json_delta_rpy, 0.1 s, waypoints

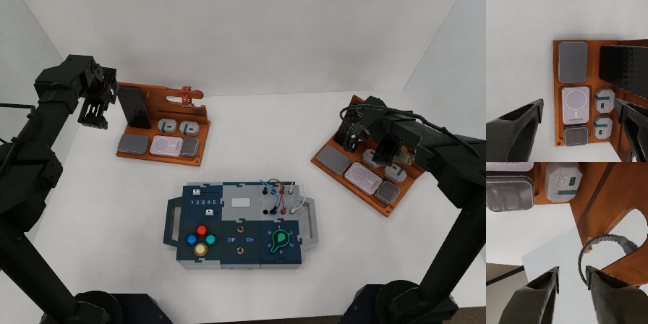R 364 -432 154, -20 -68 -70, 83 -50 24, 25. L 485 339 220, 18 14 -97, 97 -17 16, 67. Camera -3 -1 871, 46 0 -89, -3 -100 -2

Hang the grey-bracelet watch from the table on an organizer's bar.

{"right": {"position": {"x": 6.0, "y": 7.9, "z": 14.1}, "rotation": {"roll": 0.2, "pitch": -0.9, "yaw": 0.3}}, "left": {"position": {"x": 0.3, "y": 0.0, "z": -0.6}, "rotation": {"roll": -0.1, "pitch": -0.6, "yaw": 0.2}, "grip": 1.00}}
